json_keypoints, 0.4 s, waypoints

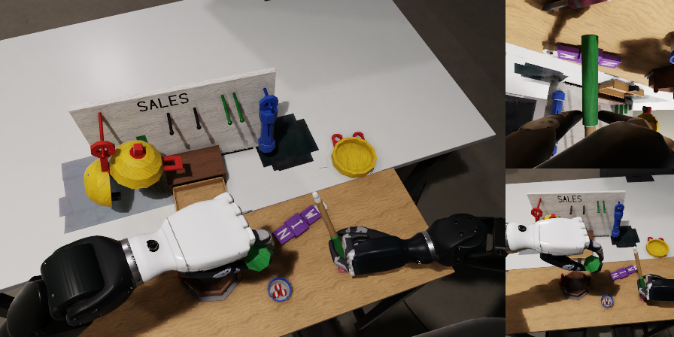R 373 -149 117, 70 37 -61, -54 84 -10, 14, tips -31 90 169, -32 130 175, -32 98 117, -52 101 114, -69 103 109. L 311 21 323, -2 -56 -83, 20 -82 54, 35, tips -7 84 174, -7 139 185, 6 98 122, 25 101 123, 44 103 122. Camera 141 72 862, 48 -13 -87, -25 -97 0
{"right": {"points": [288.7, -193.4, 190.6, 381.7, -163.1, 119.0, 363.5, -134.7, 115.5], "thumb": [-30.6, 89.5, 168.8], "index": [-31.9, 129.6, 175.2], "middle": [-32.5, 98.4, 116.9], "ring": [-51.5, 100.9, 113.8], "little": [-69.5, 102.9, 108.6]}, "left": {"points": [313.6, 88.4, 422.7, 316.2, -1.1, 338.2, 305.1, 44.0, 308.2], "thumb": [-7.1, 84.1, 173.6], "index": [-6.6, 138.9, 185.1], "middle": [6.2, 98.1, 122.3], "ring": [25.5, 100.6, 123.3], "little": [43.9, 103.1, 122.4]}}

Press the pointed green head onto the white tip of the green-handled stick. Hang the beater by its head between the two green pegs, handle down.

{"right": {"points": [294.9, -173.1, 191.6, 389.2, -108.5, 153.5, 375.4, -95.9, 146.3], "index": [-32.0, 130.4, 175.5]}, "left": {"points": [312.2, 87.3, 422.1, 311.0, 13.0, 327.4, 307.1, 29.4, 316.6], "index": [-6.6, 138.8, 185.1]}}
